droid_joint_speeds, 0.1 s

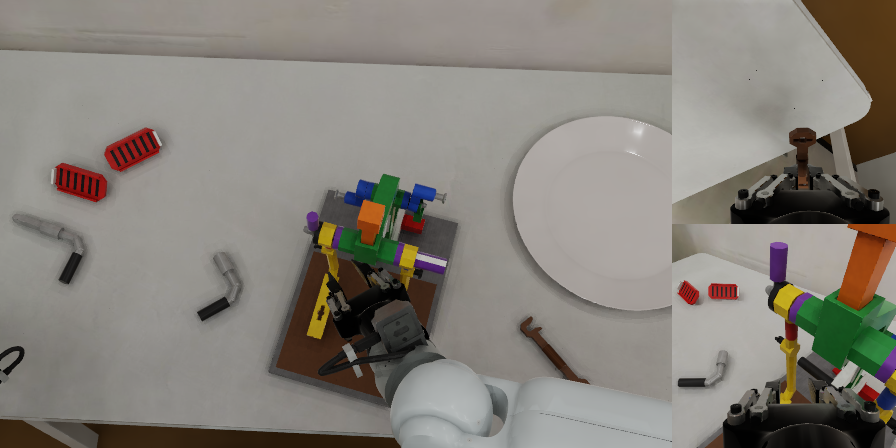R joints -10 48 -61 114 76 -19 50, 486 19 137, 69 37 -62, 54 -84 10, 34. L joints 80 -50 -36 -99 106 -17 57, 379 595 58, 41 58 -71, -81 58 1, 12. Camera 113 -1 1092, 42 3 -91, 8 -100 0

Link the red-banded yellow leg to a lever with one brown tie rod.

[-0.01, 0.08, 0.00, -0.14, -0.03, 0.06, -0.07, 0.69, 0.00, 0.00, 0.00, 0.00, 0.00, 0.00, 0.00, 1.00]
